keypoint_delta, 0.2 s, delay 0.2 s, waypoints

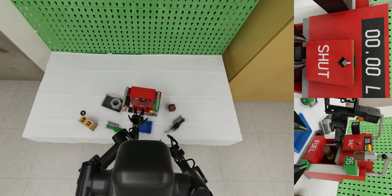R 136 1043 175, -52 17 84, 85 0 53, 54. L -37 1057 392, 14 25 96, 99 0 -14, 35. Camera 1249, 2 91 42, 100 -2 0

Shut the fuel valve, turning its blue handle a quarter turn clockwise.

R498502498506497506499498499 L478529452497472507511472505
